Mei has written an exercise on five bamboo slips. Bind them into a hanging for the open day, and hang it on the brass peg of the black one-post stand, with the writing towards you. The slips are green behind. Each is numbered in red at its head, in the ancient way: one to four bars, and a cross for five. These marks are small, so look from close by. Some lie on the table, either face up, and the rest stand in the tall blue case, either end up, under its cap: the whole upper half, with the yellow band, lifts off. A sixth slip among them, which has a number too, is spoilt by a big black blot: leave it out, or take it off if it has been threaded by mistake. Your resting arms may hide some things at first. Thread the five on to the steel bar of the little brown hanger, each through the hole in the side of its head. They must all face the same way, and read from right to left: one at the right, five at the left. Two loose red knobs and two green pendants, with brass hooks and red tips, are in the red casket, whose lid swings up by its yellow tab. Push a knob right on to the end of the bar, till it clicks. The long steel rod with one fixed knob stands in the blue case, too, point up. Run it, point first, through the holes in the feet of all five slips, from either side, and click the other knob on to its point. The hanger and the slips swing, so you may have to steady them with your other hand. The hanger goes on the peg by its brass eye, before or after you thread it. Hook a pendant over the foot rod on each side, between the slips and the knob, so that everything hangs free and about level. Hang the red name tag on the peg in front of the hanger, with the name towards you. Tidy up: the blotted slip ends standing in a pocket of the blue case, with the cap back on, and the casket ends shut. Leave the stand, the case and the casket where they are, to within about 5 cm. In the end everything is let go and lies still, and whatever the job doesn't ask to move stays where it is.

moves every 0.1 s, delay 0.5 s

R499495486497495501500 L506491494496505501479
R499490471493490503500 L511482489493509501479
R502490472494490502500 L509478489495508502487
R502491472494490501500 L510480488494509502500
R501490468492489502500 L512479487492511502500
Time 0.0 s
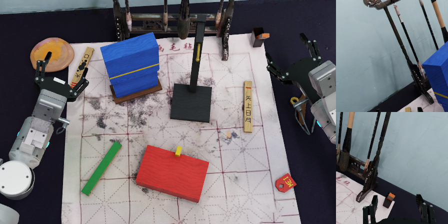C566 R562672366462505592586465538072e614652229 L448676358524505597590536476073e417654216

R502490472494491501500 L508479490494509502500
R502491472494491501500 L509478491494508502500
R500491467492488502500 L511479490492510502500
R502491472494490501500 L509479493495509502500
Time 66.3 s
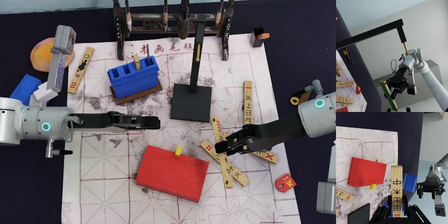C566 R524661302418556487444417493018e631599257 L497651312600497496496404471028e403615249

R527517500501501486490 L499503501511506509500
R520513501501500490490 L499500502508504507500
R519512501501500490490 L499500502508504507500
R527518501502501486490 L498503501511506509500
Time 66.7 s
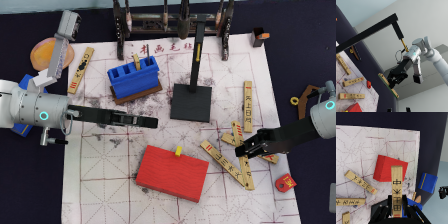C566 R533668303429569489431428492018e633597255 L496652312599510490505409459028e404613251

R520513501501501490490 L499500501509505506500
R521513500501500490490 L499500501509505506500
R527518501501500486490 L497504501511506508500
R520514501501500490490 L499501501508505506500
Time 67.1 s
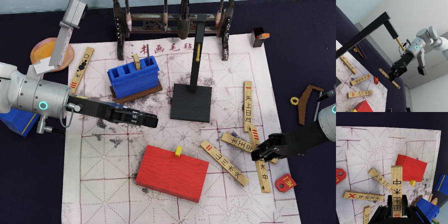C566 R543674303441581491420441491018e634595254 L496653313596522485511416447028e405610253

R519513501501500490490 L498501501508505506500
R527518501502501486490 L496503501511507508500
R519514500501500490490 L498501501509506506500
R519514499500500490490 L498501501509505506500
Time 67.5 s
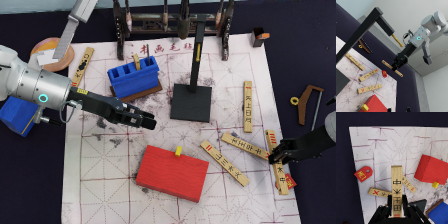C566 R553681304457590493410456491018e634594254 L494654314592536482516426435028e405606254

R527518501501501486490 L495504501511507508500
R520514500501500489490 L496502501509505506500
R518513500501500490490 L497502502508505505500
R520515500501501490490 L495504502509506506500
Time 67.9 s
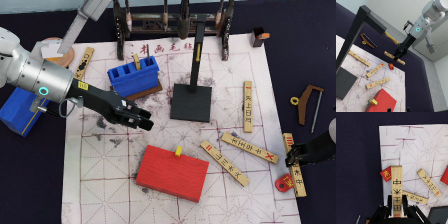C566 R563688304473596496404472491018e633593255 L493655314586547480517437424028e406602256

R519515499500500491490 L496502502508505505500
R513510499500500493490 L498501500505503503500
R504504499 L495503501508505505500
R500502499 L491506503513508508500
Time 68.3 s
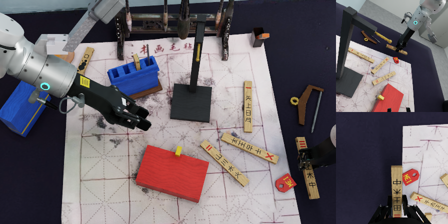C566 R572694305489599498401489492018e632593257 L491656315579558481517449416028e406599256

L491505504514509508500e500484500
L492504503511508507500e501484500
L493504502509506507500
L495503502508506505500
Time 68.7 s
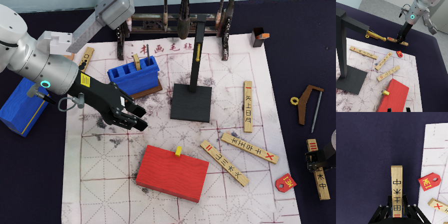C566 R579698305500600499400500492018e631594258 L490657316573566482514459410028e407596257

L495503502507506504500
L494504502507506504500
L495504501507505504500
L497502501503502502500
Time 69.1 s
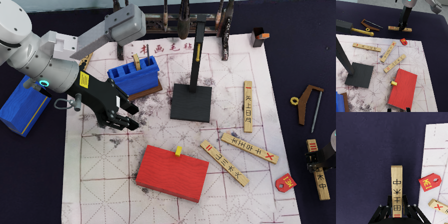C566 R579698305501600499400501492018e630594259 L486660317563576487507477403028e407591257

hold
hold
hold
hold
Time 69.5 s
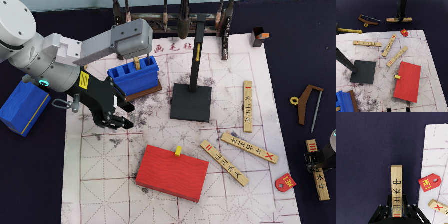C566 R579698305501600499400501492018e630594259 L484661318557582490500488401028e407590256

R500499500 L496504502506506503500
L491507505512510507500
L491507506513512508500
L490506507512513507500
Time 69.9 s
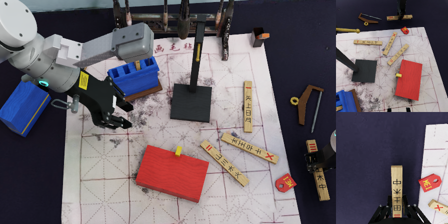C566 R579698305501600499400501492018e630594259 L483661318556582491500489401028e406589256

L490507508512513507500
L490507509512513507500
L491507509511513507500
L490508510511514506500
L491508510510515506500
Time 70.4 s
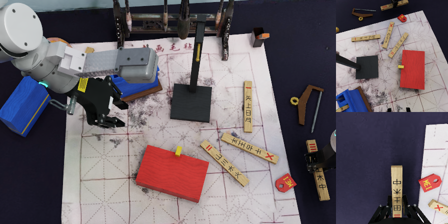C566 R579698305501600499400501492018e630594259 L480664321547588497485504401028e407587256

L490509510509514506500e505492503
L490508512510514506500e506493503
L488509513510515507500
L489509513509515507500
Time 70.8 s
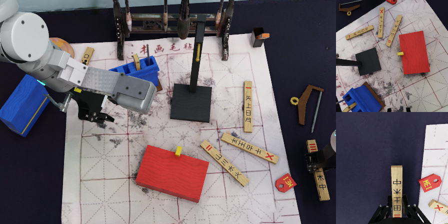C566 R579698305501600499400501492018e630594259 L475667325537593504465518408028e407586257

L489509513509515506500
L489510512509515506500
L489511512508515507500
L489511512508515507500
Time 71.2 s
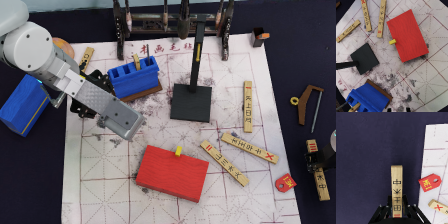C566 R579698305501600499400501492018e630594259 L471671329530595510444526422028e409584258

L489511514509515506500
L488512513508515506500
L487512513508515506500
L487512513508515507500
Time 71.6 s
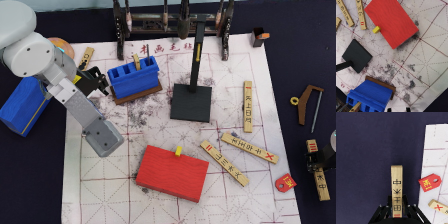C566 R579698305501600499400501492018e630594259 L466674335523596518425529441028e410584259

L487513513508515507500
L488513514508515506500
L486513514508514507500
L486513514508514507500
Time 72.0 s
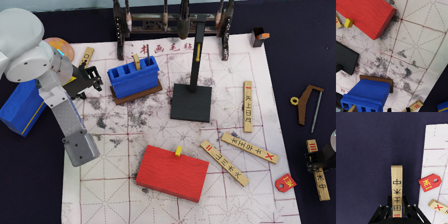C566 R579698305501600499400501492018e630594259 L460678341518595526411527464028e411584260

L487513514508515507500e499511501
L487513513507513506500e499512501
L490511510505511504500
L490509508505509504500
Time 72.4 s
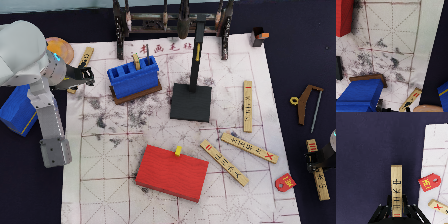C566 R579698305501600499400501492018e630594259 L455683348515593534403520489028e412586261

L495506504503504502500
L496505503502503502500
L496504505503505502500
L496505505503505502500
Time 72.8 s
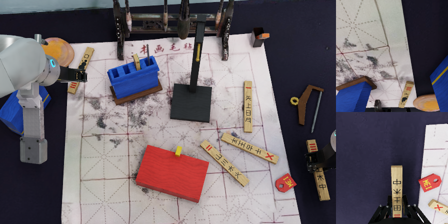C566 R579698305501600499400501492018e630594259 L449687354514590542401510511028e412589261

L496505504502505502500
L496505504502505502500e498508499
L495504505503504502500e497509499
L497504502
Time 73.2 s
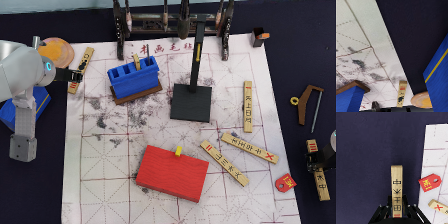C566 R579698305501600499400501492018e630594259 L447689356514588545402505520028e412590262

L499502501
hold
hold
hold
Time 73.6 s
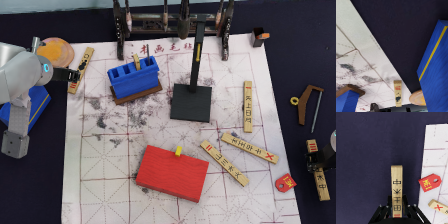C566 R579698305501600499400501492018e630594259 L445691358514587548404500528028e412592262

R500505501
R500509502
R500511501
R500510500500500501490
R500509500
R501509500
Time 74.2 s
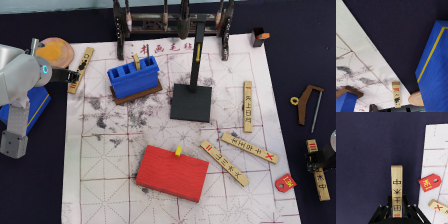C566 R579698305501600499400501492018e630594259 L444691359514587548404500528028e412593262

R500509500
R500507499
R500504499
R500502500
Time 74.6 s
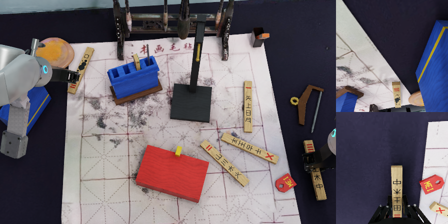C566 R578702306500600499400500492018e630595260 L445691359514587548404500528028e412593262

R500502500500500500514
R500502500500500500512
R500502499500500500509
hold
